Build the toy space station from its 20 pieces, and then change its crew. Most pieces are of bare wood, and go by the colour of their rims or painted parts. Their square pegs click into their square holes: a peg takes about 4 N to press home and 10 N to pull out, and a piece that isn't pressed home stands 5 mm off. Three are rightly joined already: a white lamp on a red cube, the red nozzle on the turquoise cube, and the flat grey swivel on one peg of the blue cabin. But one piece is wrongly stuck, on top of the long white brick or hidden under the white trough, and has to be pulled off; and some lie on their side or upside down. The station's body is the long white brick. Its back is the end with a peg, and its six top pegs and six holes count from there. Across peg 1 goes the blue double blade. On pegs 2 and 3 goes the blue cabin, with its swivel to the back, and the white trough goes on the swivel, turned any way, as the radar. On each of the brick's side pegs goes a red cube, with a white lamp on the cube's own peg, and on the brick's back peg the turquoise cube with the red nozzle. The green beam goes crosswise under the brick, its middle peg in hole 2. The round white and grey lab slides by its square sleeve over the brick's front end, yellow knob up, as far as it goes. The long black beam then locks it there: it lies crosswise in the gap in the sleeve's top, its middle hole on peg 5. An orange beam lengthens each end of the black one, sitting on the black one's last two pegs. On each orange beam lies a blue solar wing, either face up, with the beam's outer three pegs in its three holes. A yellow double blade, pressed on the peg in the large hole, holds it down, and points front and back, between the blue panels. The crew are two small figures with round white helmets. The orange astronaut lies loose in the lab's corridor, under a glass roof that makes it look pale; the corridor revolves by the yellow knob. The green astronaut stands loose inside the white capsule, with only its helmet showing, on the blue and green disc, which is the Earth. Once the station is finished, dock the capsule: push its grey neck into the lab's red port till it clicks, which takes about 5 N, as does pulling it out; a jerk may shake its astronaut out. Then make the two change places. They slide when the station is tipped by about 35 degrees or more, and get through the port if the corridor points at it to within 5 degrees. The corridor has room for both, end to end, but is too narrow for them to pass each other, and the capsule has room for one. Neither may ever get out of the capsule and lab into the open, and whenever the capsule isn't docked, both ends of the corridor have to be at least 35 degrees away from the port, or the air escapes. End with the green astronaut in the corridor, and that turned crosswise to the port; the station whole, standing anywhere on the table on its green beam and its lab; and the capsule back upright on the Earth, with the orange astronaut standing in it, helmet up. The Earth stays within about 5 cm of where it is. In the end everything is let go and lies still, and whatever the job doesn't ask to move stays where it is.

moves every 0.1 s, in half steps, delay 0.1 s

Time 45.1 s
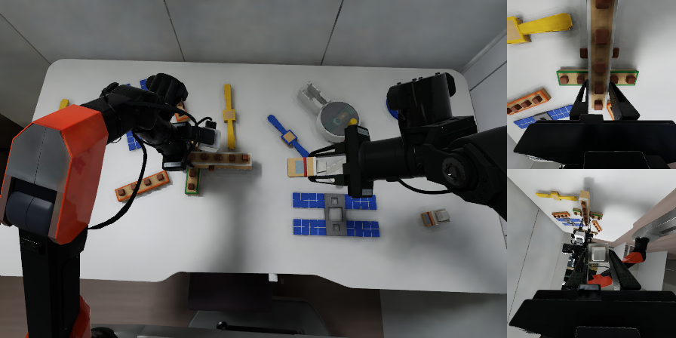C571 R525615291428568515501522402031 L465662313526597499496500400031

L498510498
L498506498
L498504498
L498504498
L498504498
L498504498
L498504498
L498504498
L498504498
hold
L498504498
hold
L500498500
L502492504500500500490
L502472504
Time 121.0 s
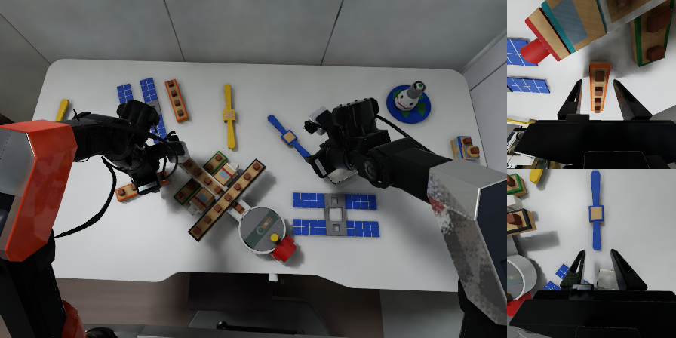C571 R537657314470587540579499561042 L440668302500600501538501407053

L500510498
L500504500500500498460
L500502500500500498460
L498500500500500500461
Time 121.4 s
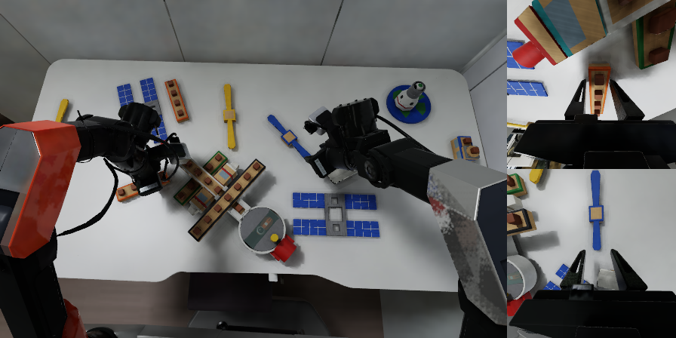C571 R537657314470587540579499561042 L441669302500600500538500407031

L498500500500500500470
L498500500500500500470
L498500500500498500470
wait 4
L500480500
L502458502
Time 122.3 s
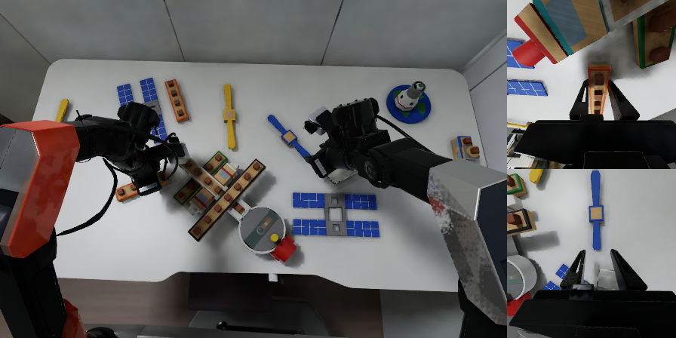C571 R537657314470587540579499561042 L440669301500600499538499407031

L514430495502494500490
L527410490506490500490
L552404466506484500490
L572408449504478500490
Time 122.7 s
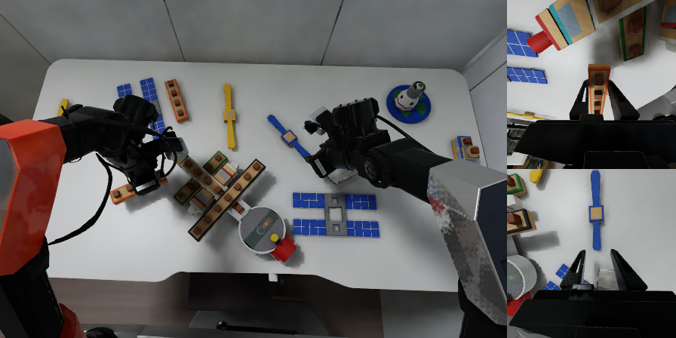C571 R537657314470587540579499561042 L444657298500600498548499412031

L587418432504476500490
L593428425504476500490
L598446419504478498490
L598462415504480498490
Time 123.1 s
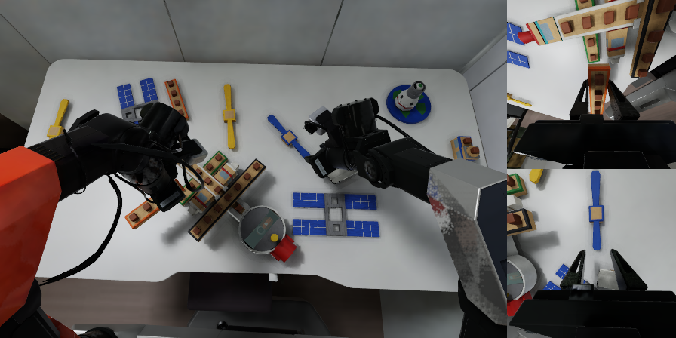C571 R537657314470587540579499561042 L461644284500600499567499426031

L581494426502484500490
L564518441500490500490
L532532470
L511534487
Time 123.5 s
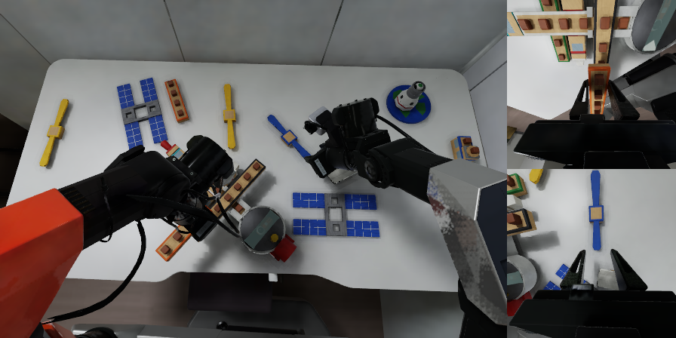C571 R537657314470587540579499561042 L473645273502600501574499433031

L500524496
L500510498
hold
hold
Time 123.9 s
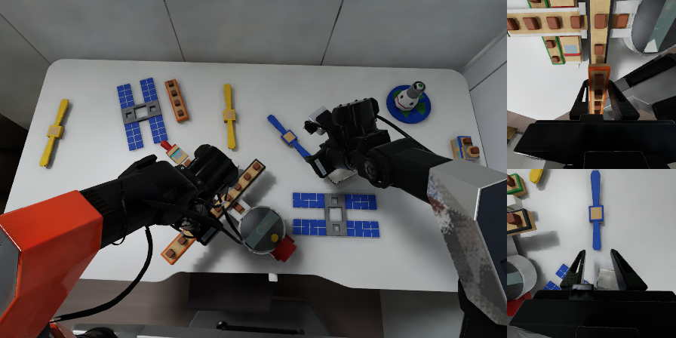C571 R537657314470587540579499561042 L473648273501600500574499432031

hold
L500508498
L500514496
L500512494
L500508496
L500508498
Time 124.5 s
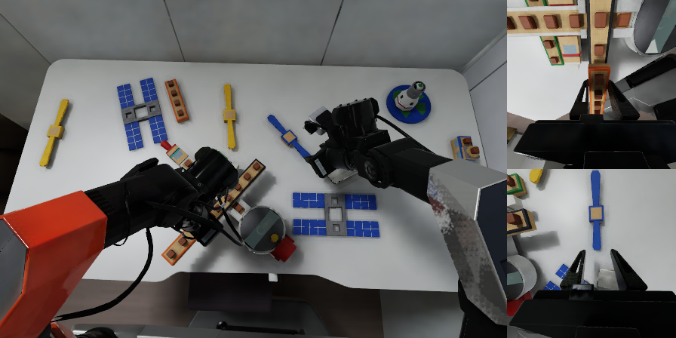C571 R537657314470587540579499561042 L473650273501600500574499433031

L498508498500500502490
L496506500
L500506498
L502506494
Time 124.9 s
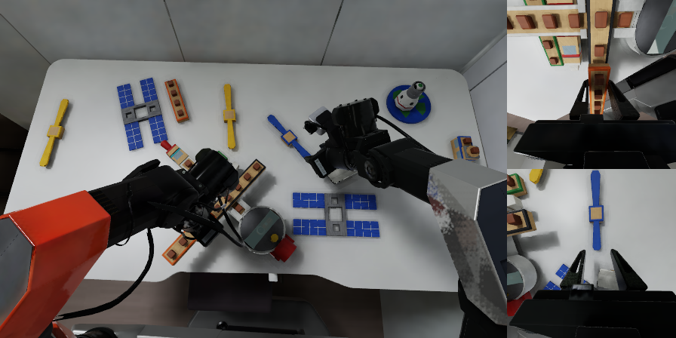C571 R537657314470587540579499561042 L473651273501600501574500433031

L502506498
L500506500
L500506502
hold
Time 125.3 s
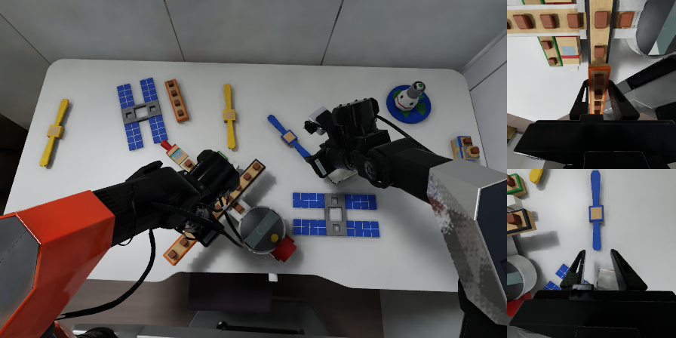C571 R537657314470587540579499561042 L473652273500600501574500433031

hold
hold
L498514498502500498490
L498524496504500496490
L498526496506500494490
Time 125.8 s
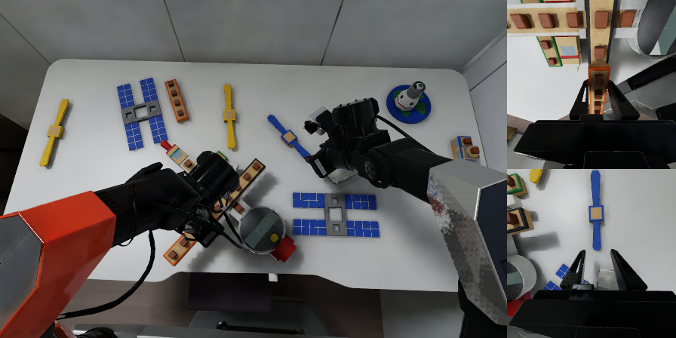C571 R537657314470587540579499561042 L473654272502600502574500433031

L500522494
L501518490498502500490
L495518492494502504490
L491516493494500506490
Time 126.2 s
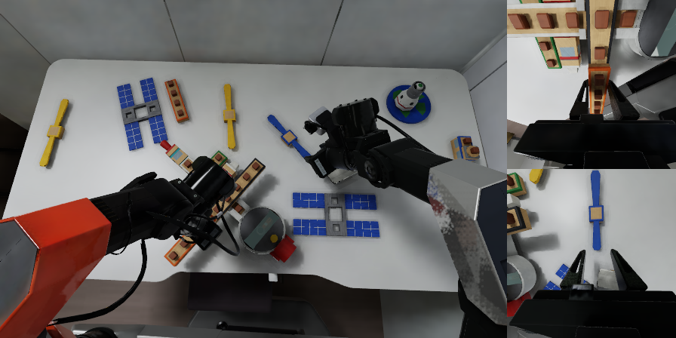C571 R537657314470587540579499561042 L473655272504600505574500433031

L492516497494500504490
L492518499
L494518496
L497518492
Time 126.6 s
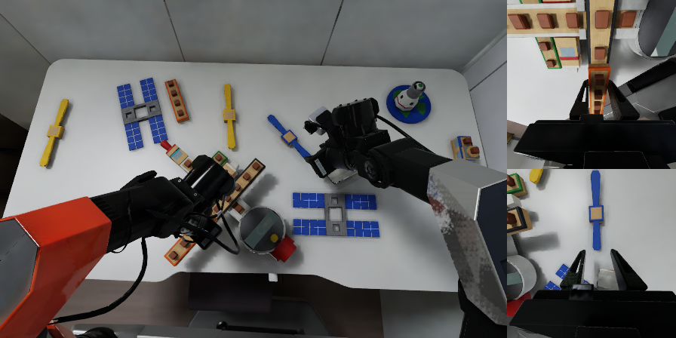C571 R537657314470587540579499561042 L473655272504600504574499433031

L497518492
L495518492
L495518492
L495518492
L495518492
L495518492
L495518492
L495518492
L495518492
L495518492
L495518492
L495518492
L495518492
L500504498494502506490
L504492504493502509490
L504490502494502506490
L502490500
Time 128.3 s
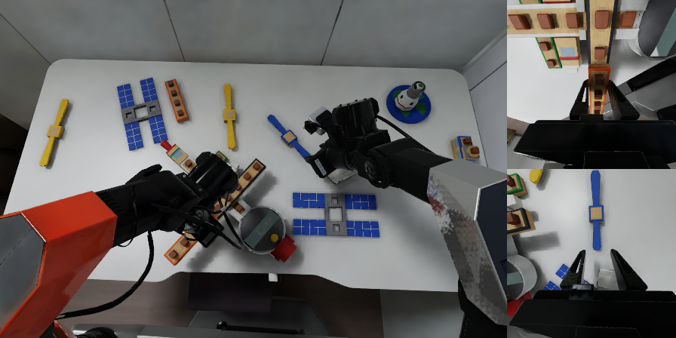C571 R537657314470587540579499561042 L473654273501600501574500433031

L502492500
L502494500
L502494498
L502494500
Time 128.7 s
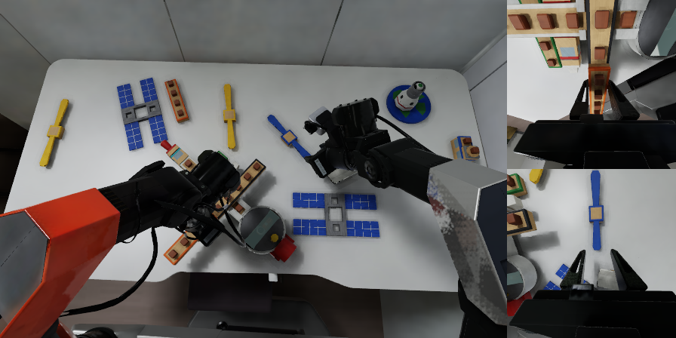C571 R537657314470587540579499561042 L473654273500600500574500433031

L502494498
L500496498
hold
L500500498500500500515
L500500498500500500515
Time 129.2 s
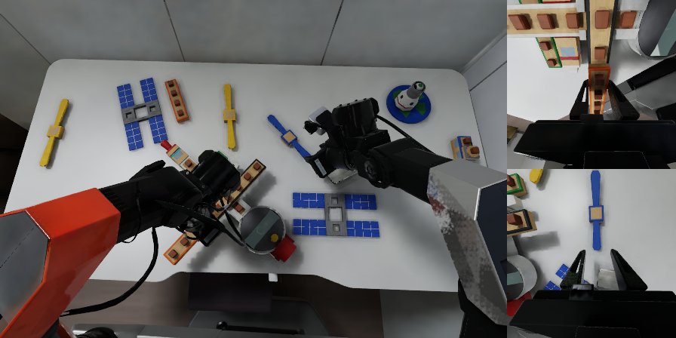C571 R537657314470587540579499561042 L473654273500600500574500432032

L500498498500500500512
hold
hold
hold
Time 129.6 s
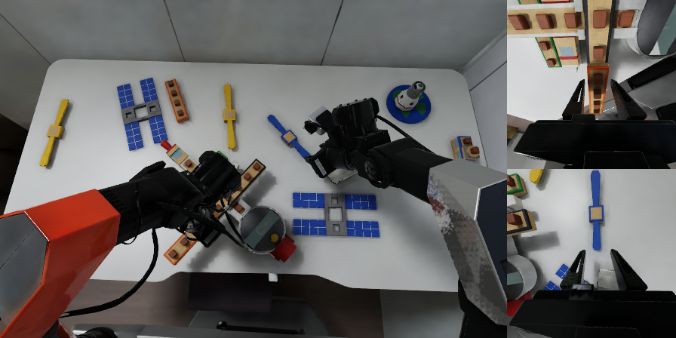C571 R537657314470587540579499561042 L473653272500600500573500432044

hold
R496516502 L500480502
R492530505 L500458502
R490548505498498498500 L502434506
R492554503 L502422506
R490548503 L490440559514478495509
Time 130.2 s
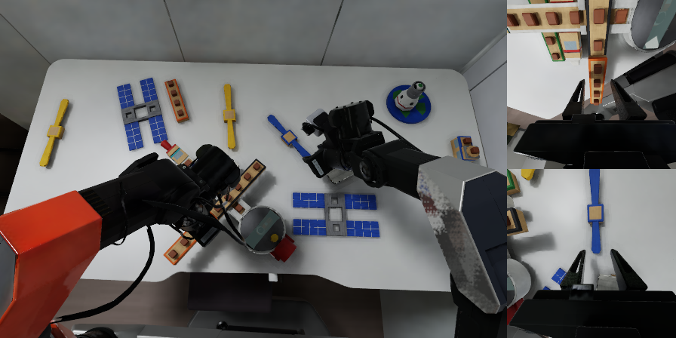C571 R537663316470587539579500561042 L473643272499600499573500432044

R490538505 L476464610524456494509
R490526503 L462500639528446494506
R494520502 L460528643526446494500
R494512502 L458544637524446496500
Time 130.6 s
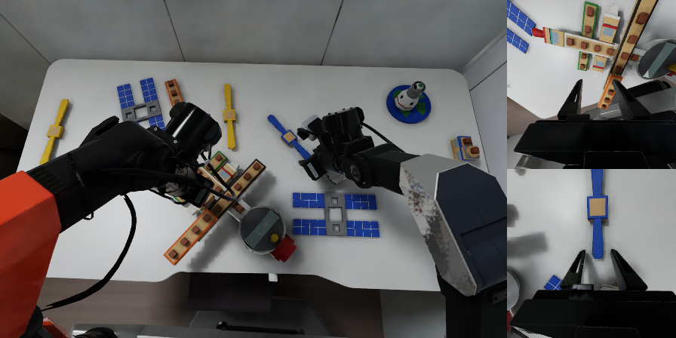C571 R536669316470587538579500562042 L468639295502598518591506459053

R496508502 L460550633522448496500
R496504502500500500460 L461552629522450496500
R496502500500500500460 L461556629522450496500
R496500500500500500474 L463558625522450496500
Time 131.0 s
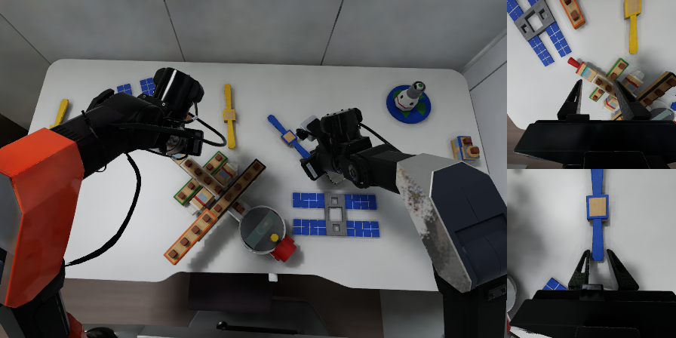C571 R535670317470587539579500562019 L461645321496594535600506495053

R496500500500498500482 L463560623522452496500
R496500500502498500482 L468556607518458499500
R498500500502500500482 L471554594514464499500
L481544568510474499500
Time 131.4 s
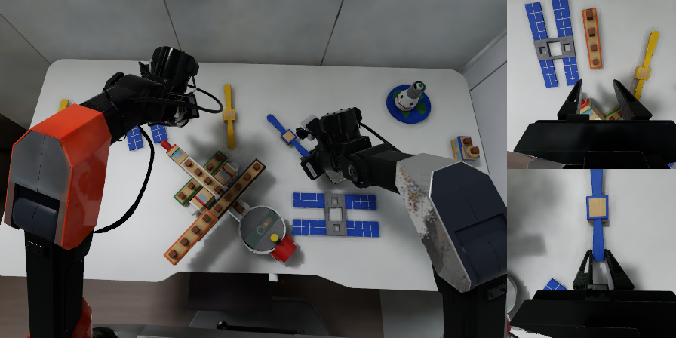C571 R535670317469587539578500562019 L455652343487588546597501526053

L483536545506482500500
L491524521502492500500
L495514508
L496508500
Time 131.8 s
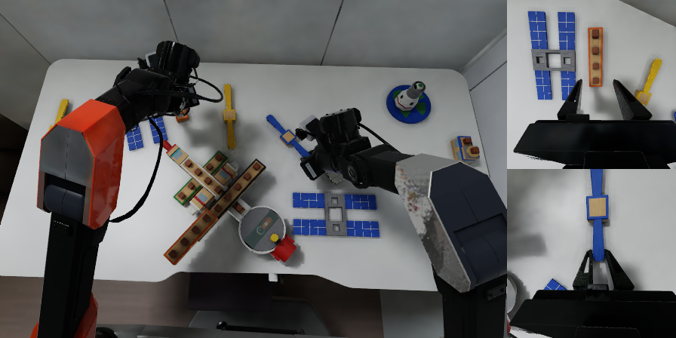C571 R535670317470587539578500562019 L454656348484586548594500533053

L498504502
L498504500
L496504500
L498502500
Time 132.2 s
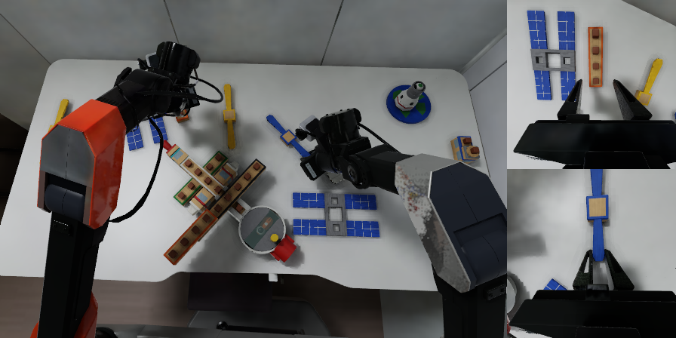C571 R535670317470587539579500562019 L453656348484586548594500533053

hold
hold
hold
L517492487498502498481
L532484476498506496481
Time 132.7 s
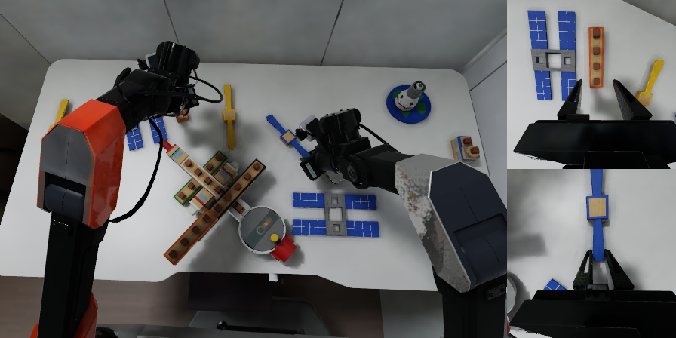C571 R535670317470587539579500562019 L453657348483586547594500534045

R500478502 L563472453495512492489
R500454504502500500490 L584458438495516488500
R489424493512512499490 L597448427495520486500
R479408481518524497490 L601446421495520484500
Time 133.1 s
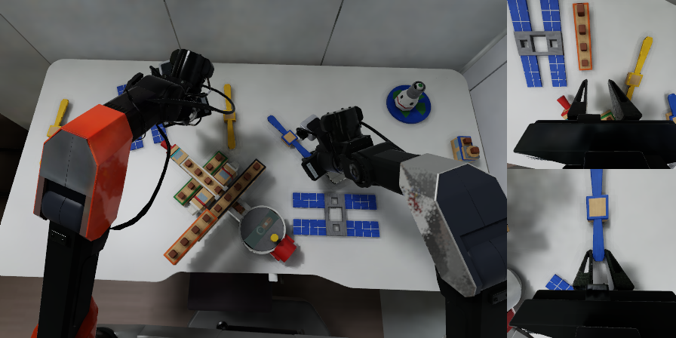C571 R535662316475586544583496556019 L469652336494590543597494524035

R453422435524532494490 L602446416493520484500
R437442408529542492490 L604448416493520486500
R425470381527542490490 L604448418493520486500
R425484381525540490490 L602452416493520484500
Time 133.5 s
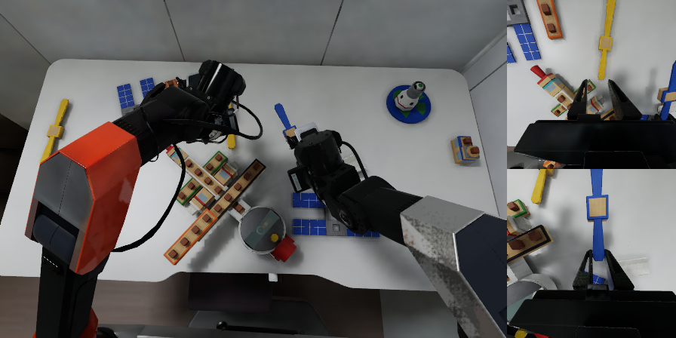C571 R527651302496577563595483526019 L485645322506592538598488515035

R434494396522532492490 L599452421493520484500
R441498410520526493490 L597452421493520486500
R457500437514520493490 L585458434495516488500
R467500458508512493490 L574466440495514488500
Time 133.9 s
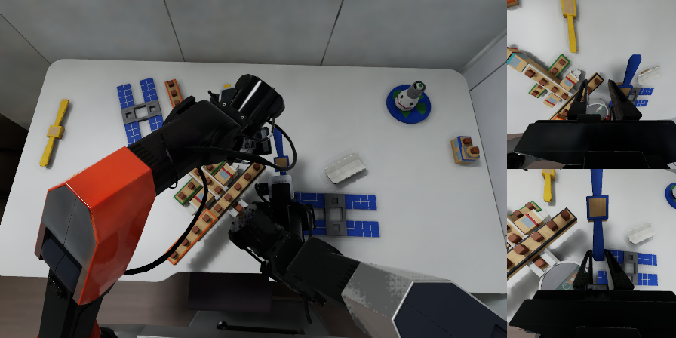C571 R517650285516567573597476501019 L503637307518593532598479505035

R481498483504506498490 L551478458497510492500
R492498499 L536484469498508496500
R498498504 L519490483
L510496493
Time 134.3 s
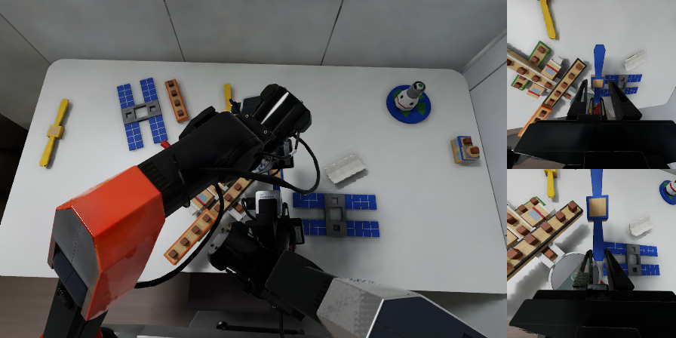C571 R515650282518565573597475499019 L510633302524592530597475500035

R500498504 L502500496
R500498504
hold
hold
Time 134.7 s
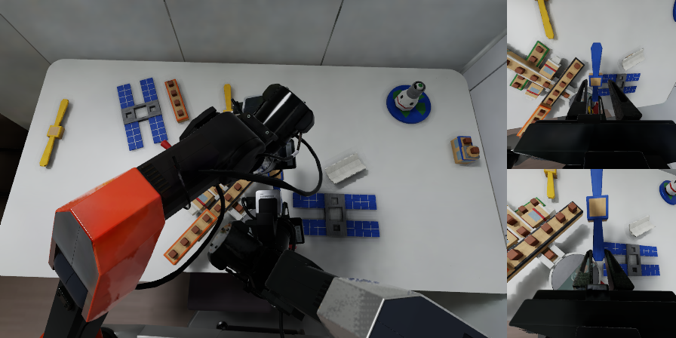C571 R515650283518565573597475498019 L510633301524592530597475500035

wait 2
L502514504
L503528508
L503536512
L503542512
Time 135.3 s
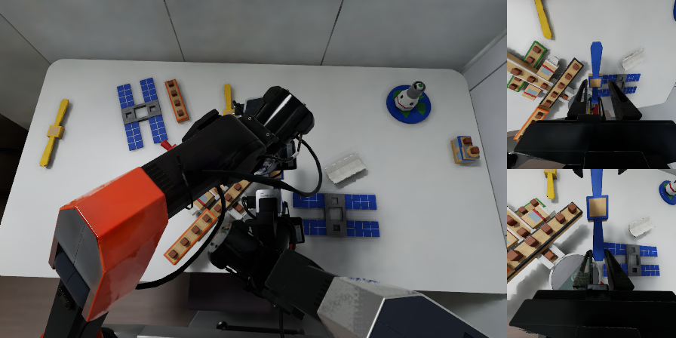C571 R515650283518565573597475498019 L511637302525592530597474500035

L503538512
L503534510
L503524510
L503520508
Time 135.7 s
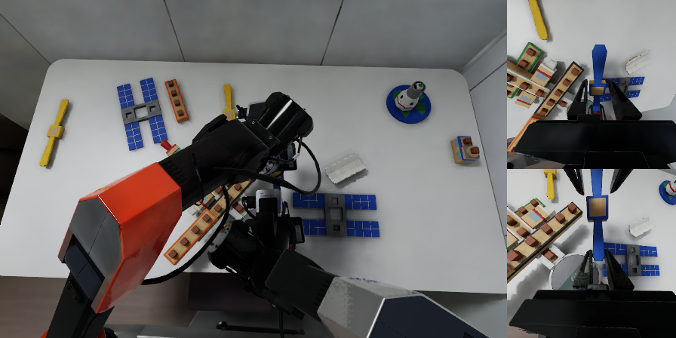C571 R515650283518565573597475498019 L512642304524592530597475500035

L500514506
L500508504
L498504504498500500465
L500502504498500500465
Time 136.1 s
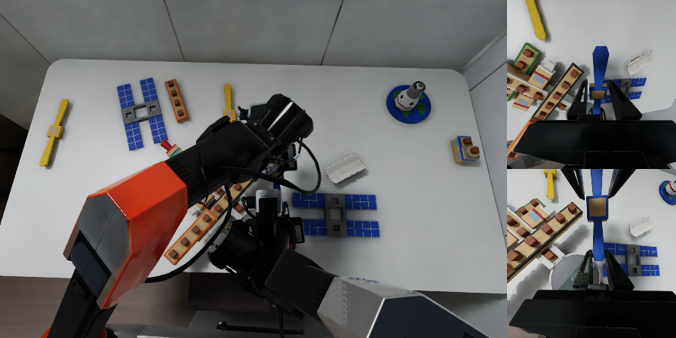C571 R515650283518566573597475498019 L513643304525592529597474500020

L496504504500500500480
L498504504500500500488
L496502502500500500488
L498500502500500500488
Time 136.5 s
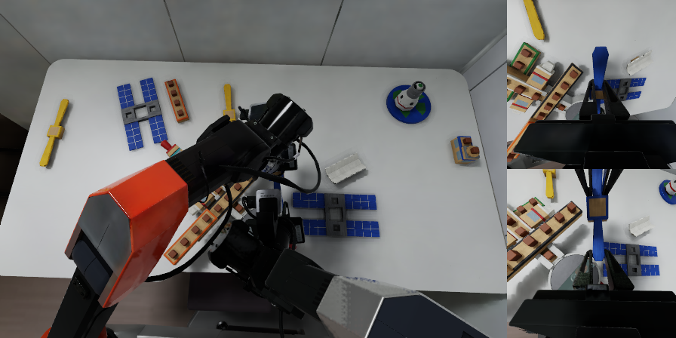C571 R515650283519566573597475498019 L513644304525593529597474500013

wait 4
R500500500500500500515
R500500500500500500515
R500500500500500500512
L504500496
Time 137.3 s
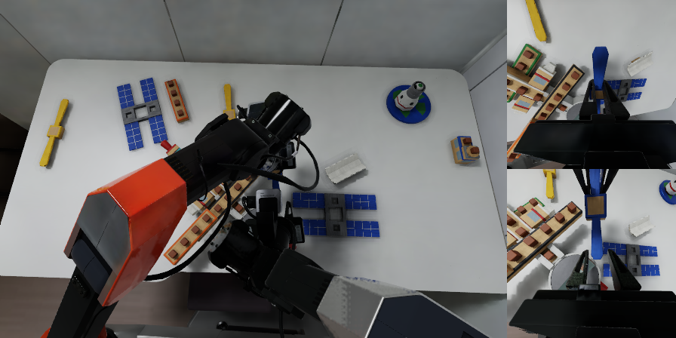C571 R515650283519565573597475498032 L512644305524593529597474500013

L504500496
L504500498
L504500498
R495488486
R492476473
R485462459
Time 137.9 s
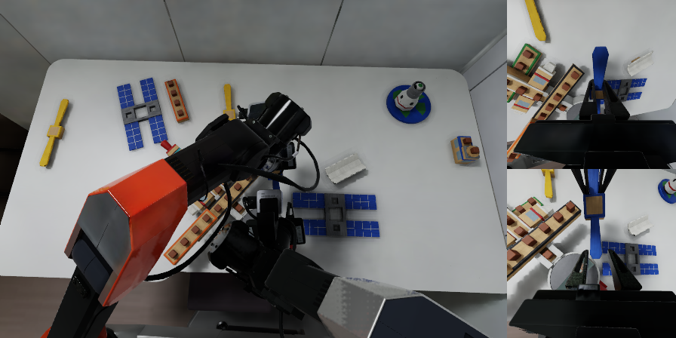C571 R515649281519566573597474497032 L512644305525593529597474500013

R482454451
R494462450 L480496503498510504490
R507472453 L462492505497518508490
R521492464 L421486518491530515490
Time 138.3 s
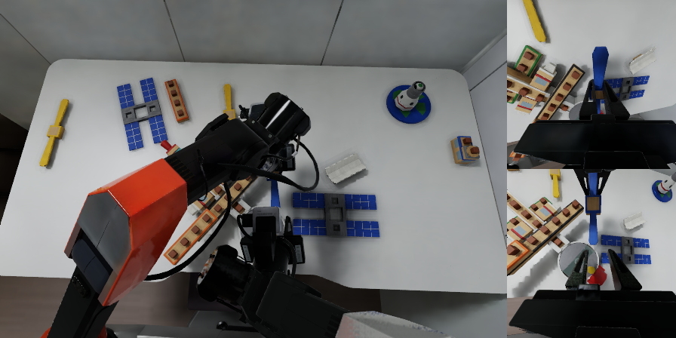C571 R514641272518566573597476497032 L510645304523594525597478493013

R532508474 L396482528489540519490
R525510486 L376484537489542521490
R512504493 L372490535487544521490
L372502533487546521490
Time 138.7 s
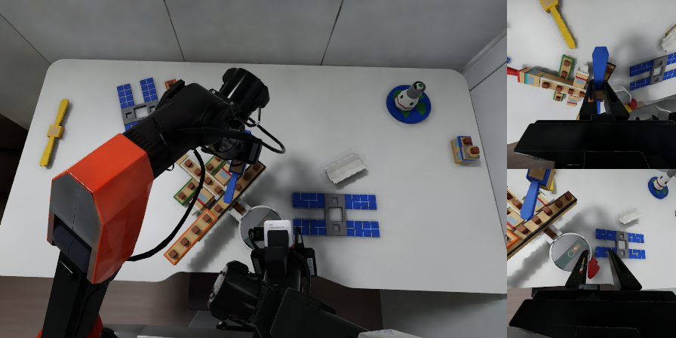C571 R518642268519566573597475498032 L488641308515598512591491459013

L374518533486544523490
L399540523487536521490
L423556520489530519490
L460554507493516511490
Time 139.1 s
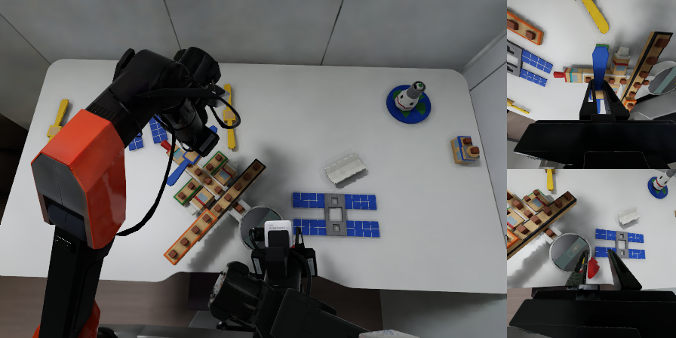C571 R518642268519566573597474498032 L469646313503600502575499434013

L484546501
L496524500
L498506498
hold
